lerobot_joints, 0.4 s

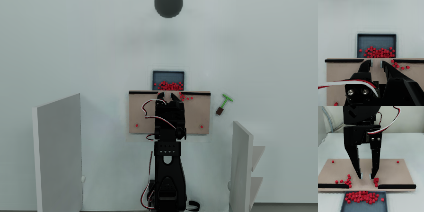R joints 0 13 7 48 92, 269 7 35, 38 1 -93, -2 -100 -2, 13. Camera 350 -1 695, -16 3 -99, -1 -100 -3
{"j1.pos": 0.5, "j2.pos": 13.2, "j3.pos": 7.3, "j4.pos": 48.1, "j5.pos": 91.8, "grip.pos": 11}

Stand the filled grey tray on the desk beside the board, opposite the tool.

{"j1.pos": 8.6, "j2.pos": 28.7, "j3.pos": -1.8, "j4.pos": 32.6, "j5.pos": 99.7, "grip.pos": 12}
